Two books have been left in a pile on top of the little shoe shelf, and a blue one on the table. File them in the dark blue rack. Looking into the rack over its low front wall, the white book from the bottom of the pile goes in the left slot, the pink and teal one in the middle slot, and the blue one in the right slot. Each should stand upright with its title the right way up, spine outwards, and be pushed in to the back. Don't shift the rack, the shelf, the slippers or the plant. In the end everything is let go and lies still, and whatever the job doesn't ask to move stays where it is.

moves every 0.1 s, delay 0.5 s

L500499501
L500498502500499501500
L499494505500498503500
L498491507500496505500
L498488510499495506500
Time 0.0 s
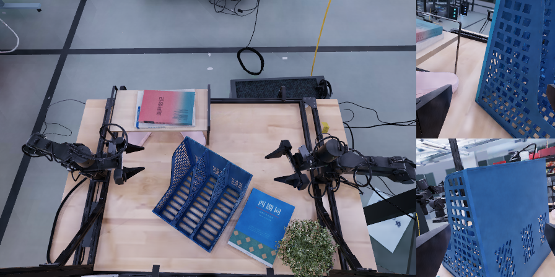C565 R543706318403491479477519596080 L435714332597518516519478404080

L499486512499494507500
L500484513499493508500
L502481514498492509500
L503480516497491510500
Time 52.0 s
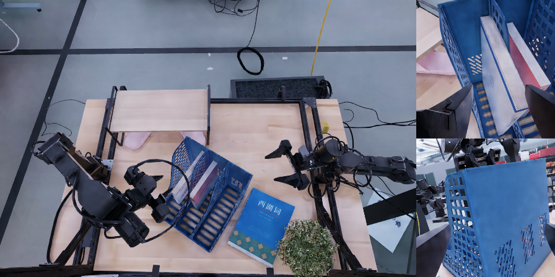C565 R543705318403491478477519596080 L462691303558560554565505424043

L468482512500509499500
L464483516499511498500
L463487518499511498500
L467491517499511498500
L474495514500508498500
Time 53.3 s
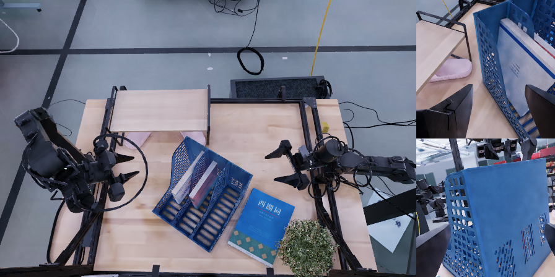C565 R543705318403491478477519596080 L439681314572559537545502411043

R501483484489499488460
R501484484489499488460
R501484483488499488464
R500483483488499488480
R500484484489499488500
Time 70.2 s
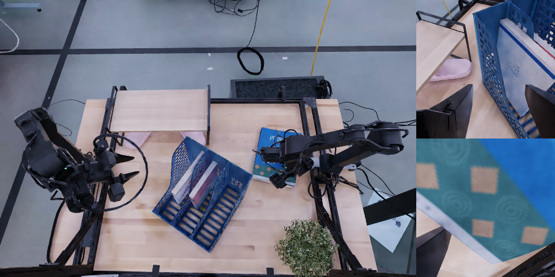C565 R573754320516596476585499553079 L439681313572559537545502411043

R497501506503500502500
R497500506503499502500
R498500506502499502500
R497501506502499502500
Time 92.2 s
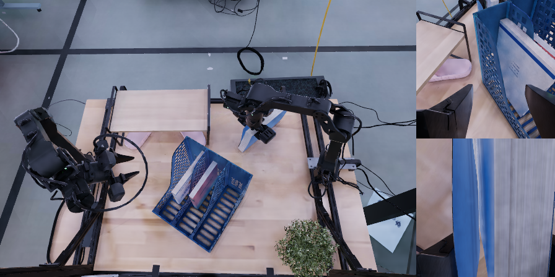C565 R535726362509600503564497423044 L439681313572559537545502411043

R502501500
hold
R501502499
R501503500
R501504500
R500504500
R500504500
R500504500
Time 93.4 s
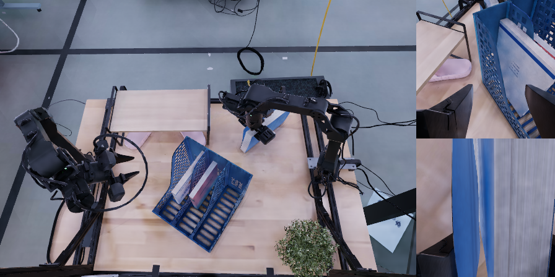C565 R536728362512599503561495421044 L439681313572559537545502411043

R500504501
R500505501
R501506500
R500500500
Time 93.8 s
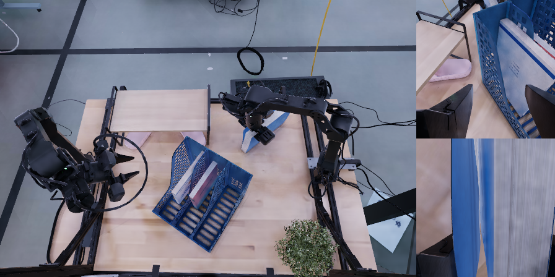C565 R536729362512599503561495421044 L439681313572559537545502411043

R500500500500500500490
R500502500
hold
R500502500500500500514
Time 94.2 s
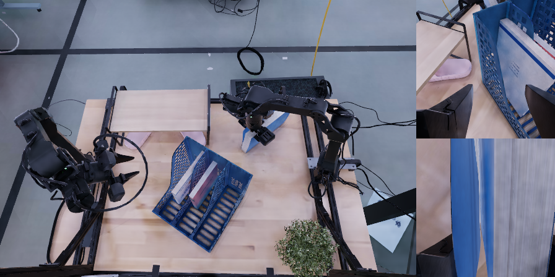C565 R536730362511599503561496421044 L439681313572559537545502411043

R500502500500500500510
R500501500500500500508
hold
hold
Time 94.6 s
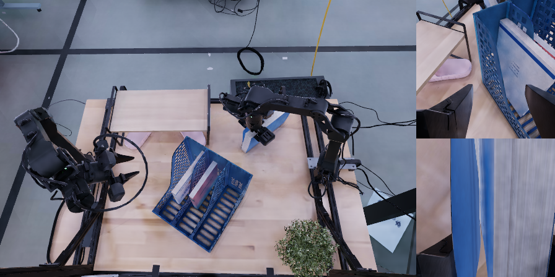C565 R536730362511599503561496421044 L439681313572559537545502411043

hold
R500500500500500500528
R500501500500500500528
R500500500500500500518
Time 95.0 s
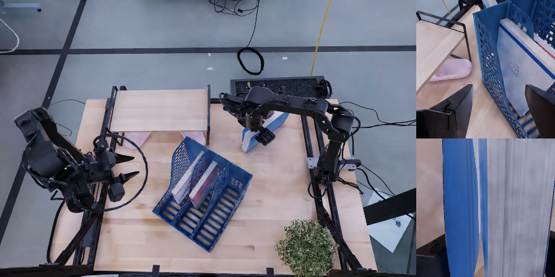C565 R536730362511599503561496421053 L439681313572559537545502411043

hold
hold
hold
hold
hold
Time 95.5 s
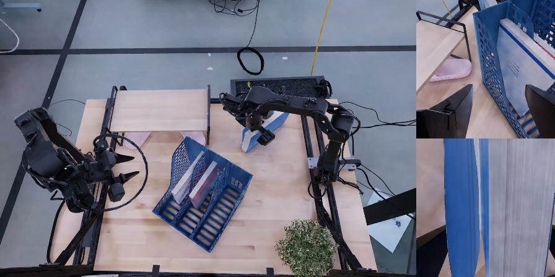C565 R536730362511599503561496421078 L439681313572559537545502411043

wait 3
R504499504
R509498508499499501500
R512498509499498502500
R511497508499498503500
R511497508
R511497509500499502500
R508498507
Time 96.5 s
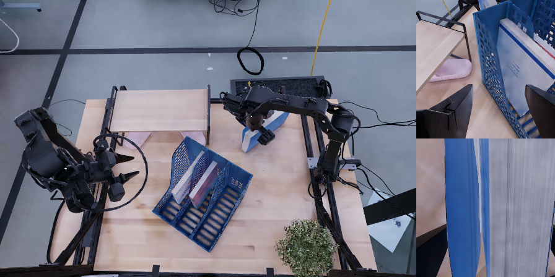C565 R538730364511599503561496421080 L439681313572559537545502411043

R509498507498499503500
R510499507497499504500
R511499509497500504500
R511499508497500504500
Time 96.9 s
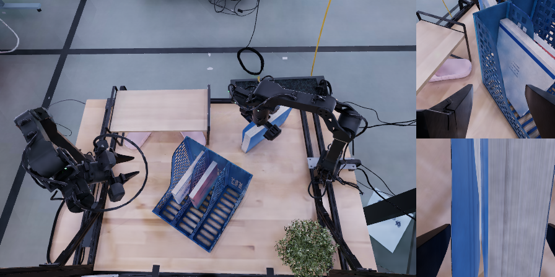C565 R542729367508600502562497422080 L439681313572559537545502411043

R511498508496500504500
R511499508496499505500
R511499509497500505500
R510499508497500504500
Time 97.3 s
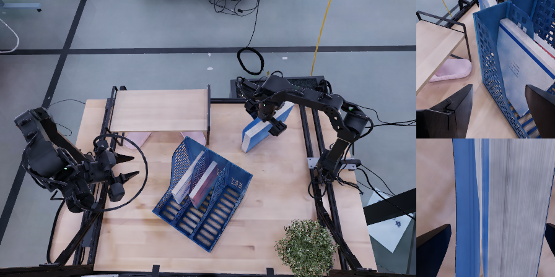C565 R546728370504600500563497423080 L439681313572559537545502411043

R509499507497500504500
R510499508496500504500
R511500508496500504500
R511499508496500505500
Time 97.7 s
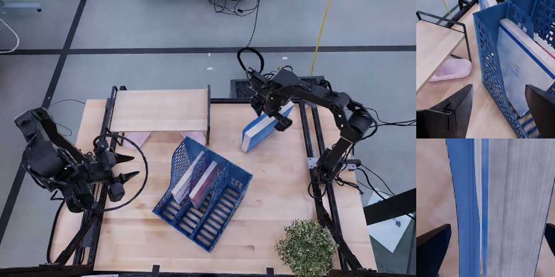C565 R551728374498600495563498423080 L439681313572559537545502411043

R511500508496499505500
R511500509496499505500
R508500507497500504500
R508500507496500505500
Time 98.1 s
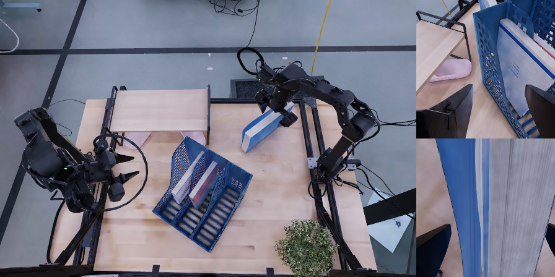C565 R555728378491599490563498422080 L439681313572559537545502411043

R509500507494500507500
R511501508493500508500
R510501508494500508500
R506501506496500505500
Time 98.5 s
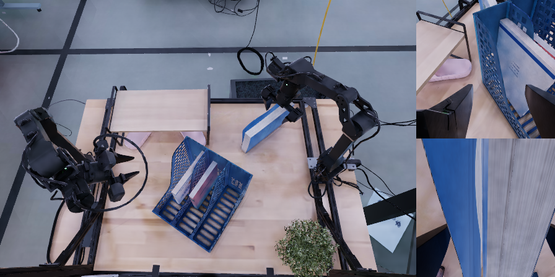C565 R559728381485598486563498423080 L439681313572559537545502411043

R506501505494500507500
R508502507492499510500
R508502507492500510500
R507504505491500511500
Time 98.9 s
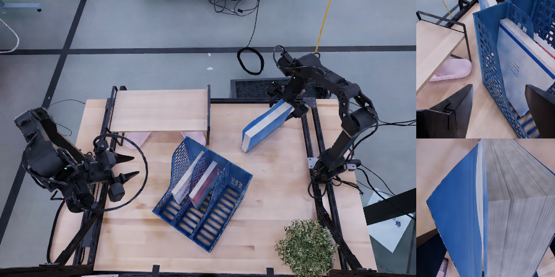C565 R563728384476595479563498422080 L439681313572559537545502411043

R506506505489500514500
R506509505487500516500
R504510503487499516500
R501511500490500513500
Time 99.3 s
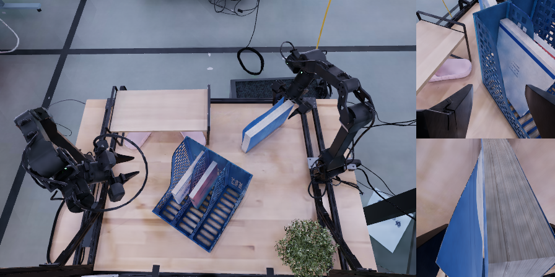C565 R567729387464588469564499423080 L439681313572559537545502411043

R499510499492500510500
R498510498493500508500
R499509499494500507500
R499505499497500504500
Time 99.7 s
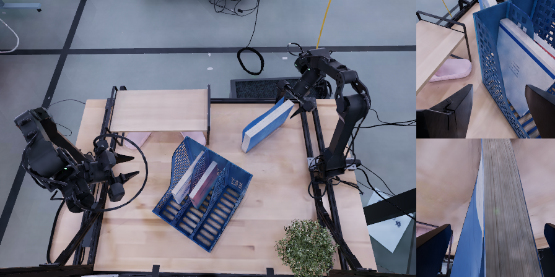C565 R569733388448573456563498422080 L439681313572559537545502411043

R499504498498500503489
R498505497498500503489
R497506497498500503493
R497506498498500502500
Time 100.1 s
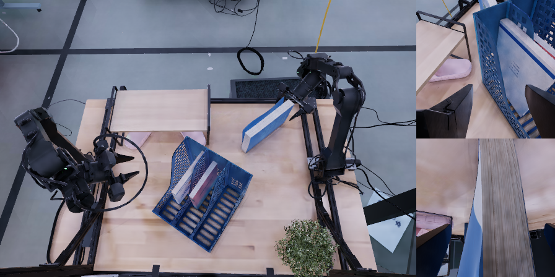C565 R569737388440562450563499422080 L439681313572559537545502411043

R498505498498500502500
R498505498
R498504498499500502500
R498504499
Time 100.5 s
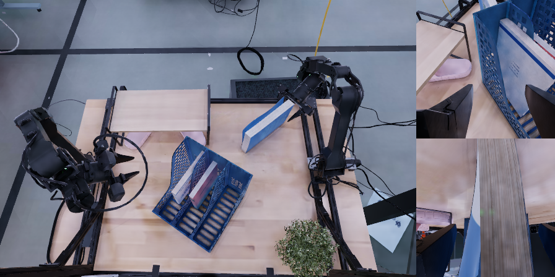C565 R568739387437558448563499422070 L439681313572559537545502411043

R498504498499500502500
R498504498498500502500
R498504498
R498504498499500502500
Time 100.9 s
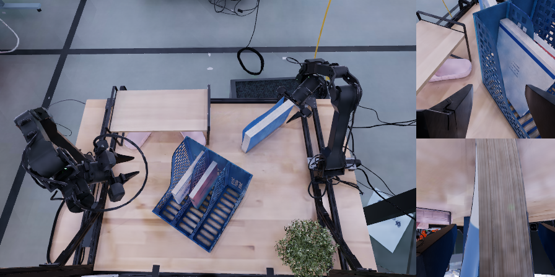C565 R567741386436555447563499422069 L439681313572559537545502411043

R498504498498500502500
R498504498
R498504499499500502500
R498502499
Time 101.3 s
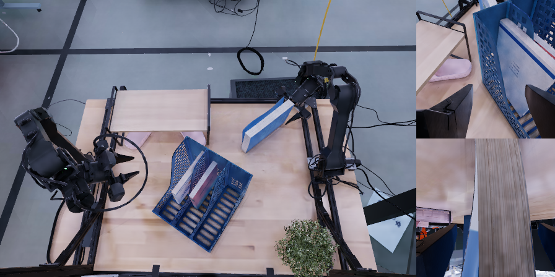C565 R567743386434553446563499422069 L439681313572559537545502411043

R499501499500500501460
R500500500500500500460
R500499500500500500460
R500499500500500500462
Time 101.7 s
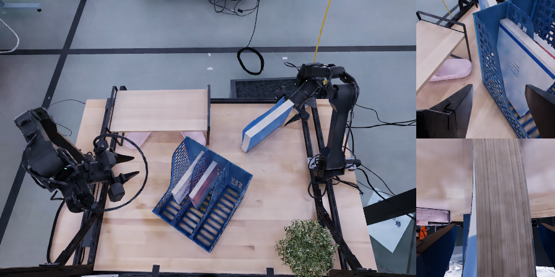C565 R566745385433550445563499422069 L439681313572559537545502411043

R500500500500500500462
R500500500500500500462
hold
hold
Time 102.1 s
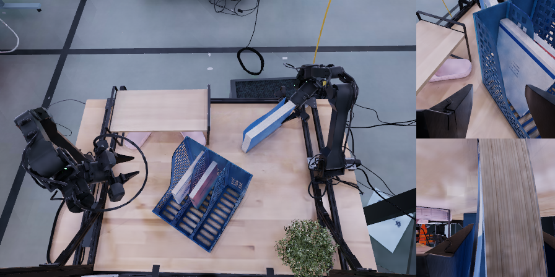C565 R566745385433549445563500422039 L439681313572559537545502411043

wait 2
R496487500505498494490
R493474500510495488490
R491468500513493486490
R491469500514492486490
R492472498514491488490
R493474497515491489490
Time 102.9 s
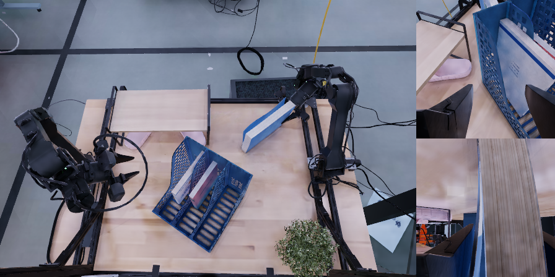C565 R565744385434552445564500423039 L439681313572559537545502411043

R495477495516491491490
R496478493516490492490
R497481491516489493490
R497482492516489493490
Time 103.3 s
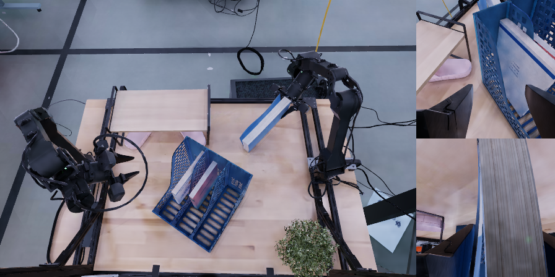C565 R562733385451571450571499430039 L439681313572559537545502411043

R498483492516488494490
R498485492516487495490
R498487493515486496490
R498488493514485496490
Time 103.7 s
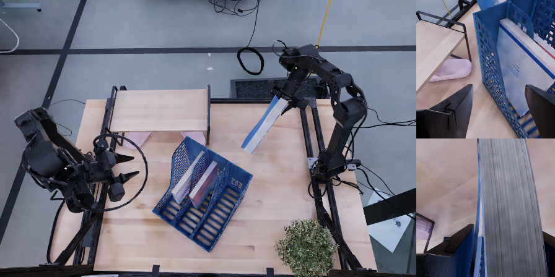C565 R560724383467586461580504441039 L439681313572559537545502411043

R498489495513484496490
R497490497512483496490
R495489497511482496490
R494489497511483497490
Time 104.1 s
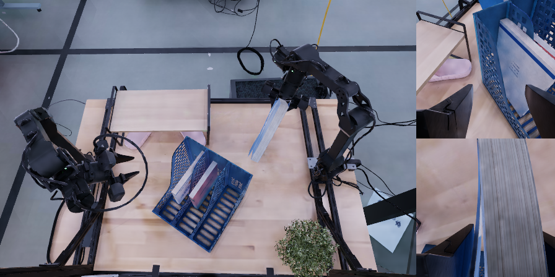C565 R559717380482596478591508459039 L439681313572559537545502411043

R492488496511483497490
R491487496511482497490
R488486495511481498490
R488485494510481499490
